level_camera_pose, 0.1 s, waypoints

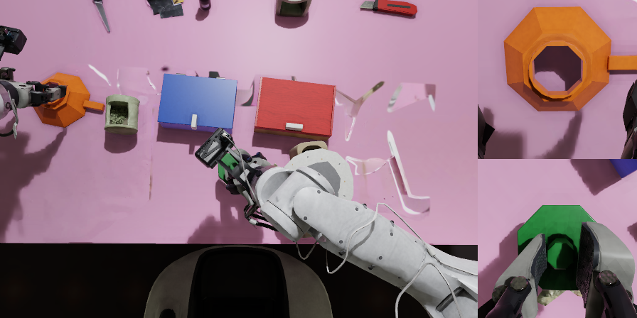R -12 846 135, -44 82 38, 66 1 75, 22. L -417 822 300, 10 87 49, 98 0 -19, 98. Camera 925, 0 98 17, 100 0 0
R497712284456582538566501575022 L396706325510587549598500481098

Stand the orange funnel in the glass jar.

R497712284456582538566500575005 L396705325510586549598500480099
